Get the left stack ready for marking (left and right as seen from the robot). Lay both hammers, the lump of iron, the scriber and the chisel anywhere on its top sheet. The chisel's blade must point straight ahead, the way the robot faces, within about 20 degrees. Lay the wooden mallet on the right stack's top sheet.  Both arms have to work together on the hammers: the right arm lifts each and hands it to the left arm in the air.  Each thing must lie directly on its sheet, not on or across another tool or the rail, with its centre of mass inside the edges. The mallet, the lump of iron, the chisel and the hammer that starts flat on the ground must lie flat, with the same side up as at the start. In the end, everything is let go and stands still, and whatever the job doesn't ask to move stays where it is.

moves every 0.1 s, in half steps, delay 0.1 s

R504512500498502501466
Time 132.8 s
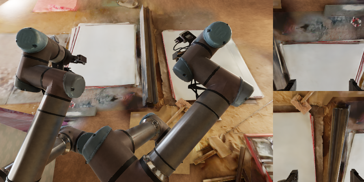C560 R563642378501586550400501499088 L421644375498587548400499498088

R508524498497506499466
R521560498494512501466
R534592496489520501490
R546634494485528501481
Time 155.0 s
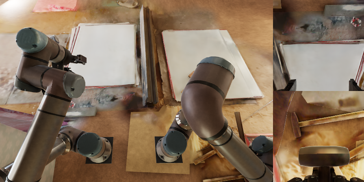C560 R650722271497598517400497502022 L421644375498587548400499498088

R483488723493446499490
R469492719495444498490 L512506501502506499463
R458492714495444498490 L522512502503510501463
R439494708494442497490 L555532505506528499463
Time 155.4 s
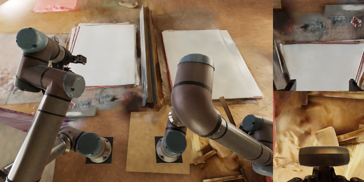C560 R648721300494599513403497476022 L422644375499587549400499499088

R424494702494442497490 L583550509511542499490
R402496693494440497490 L618570511514560497472
R387496685494438497490 L644584513518572495487
R369496674494438497490 L662594513520580494500
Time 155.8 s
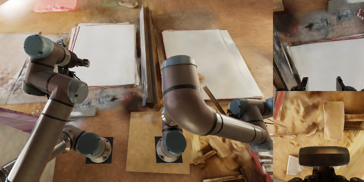C560 R640720322492599509410497456022 L430649376507586551401500514051

R356496665495438496490 L673600512520586492500
R342496652495438496490 L677604512520588490500
R330498642495438496490 L679606511520590490500
R319498630495440494490 L682608512519590488500
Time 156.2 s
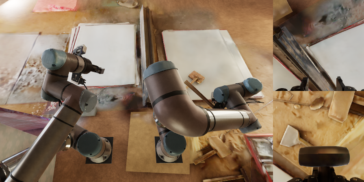C560 R624719342492600505424497434022 L451661378528581552412500547051

R313500622495440494490 L681608510518590486500
R305500610496442493490 L681606510516590483500
R301500603497444495490 L680606508513590482500
R297500594497444495490 L678606509512590480500
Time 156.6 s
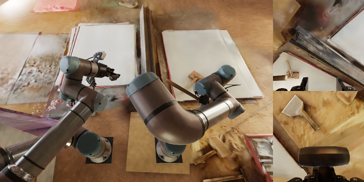C560 R602719358494600501443498418022 L473673380550575543435500576051

R293500587497446495490 L677608507510590481500
R289500580499446494490 L677608507510590479500
R286500573499446494490 L677608507507592478500
R299500564499452494490 L666600506504586478500
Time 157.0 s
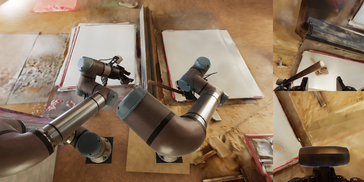C560 R575719370497600499466498406022 L497688381570568520473500596051

R310502556499456494490 L657592507502580478500
R349500543500466496490 L624574505502564483500
R382500532498474496490 L597558504502550486500
R422500520499482498490 L563538504500532491500
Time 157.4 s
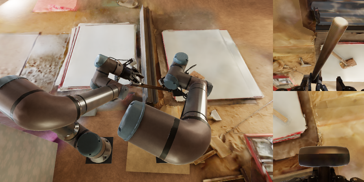C560 R555719376499600499481498402022 L513698381578563499501500600051

R454500511499490498490 L538522503499518494500
R476502506 L521512501501510497500
R488502504 L510506502
R494502501 L504502500
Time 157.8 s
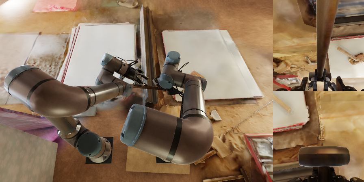C560 R548719378500600498487498401022 L519701382579560491512500599051

hold
hold
hold
hold
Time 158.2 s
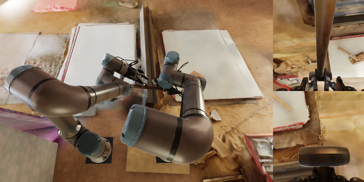C560 R548719378500600498487498401022 L519701382579560490513500599051

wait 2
L511508499
L520516499
L549538495
L574558491
L595574487
L607584485
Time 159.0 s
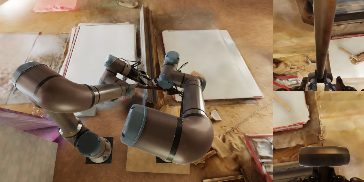C560 R548719378500600498487498401022 L524705381579560490513499599051

L596576486
L582564489497500499500
L563548492
L549536495
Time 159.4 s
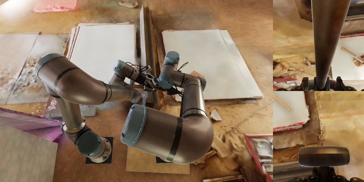C560 R548719378500600498487498401022 L537715380579560490513500599051

L532524497500500500480
L520516499500500500480
L511510499500500500474
L504506500500500500474
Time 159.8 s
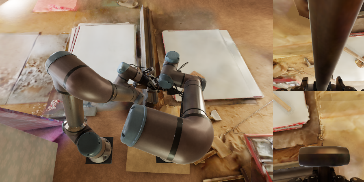C560 R548719378500600498487498401022 L541717379579560489513500599046

L503502501500500500477
L500500500500498500488
L500500500500498500473
L500498500500500500476
